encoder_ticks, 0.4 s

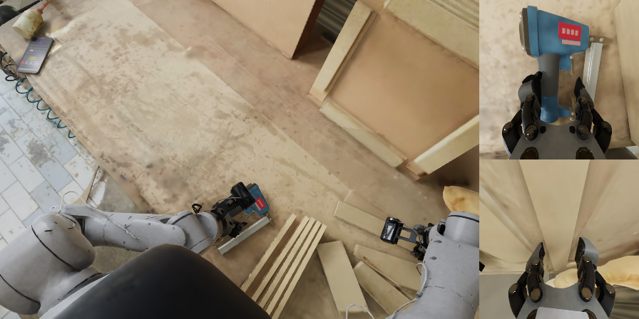R joints 9 -78 -76 -27 -52 -54 -23, 597 -349 14, 11 -10 -99, 96 28 8, 62. L joints 85 -61 -46 -132 85 40 -78, 305 103 23, 54 -11 -84, -20 -98 0, 57. Camera 205 4 915, 25 22 -94, 66 -75 0
2152,1160,1185,1744,1460,1433,1789,62,3017,1349,1526,547,3019,2506,1164,57

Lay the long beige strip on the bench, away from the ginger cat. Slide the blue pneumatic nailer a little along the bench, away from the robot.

2156,1160,1184,1738,1461,1433,1793,50,3017,1348,1525,547,3019,2505,1164,43
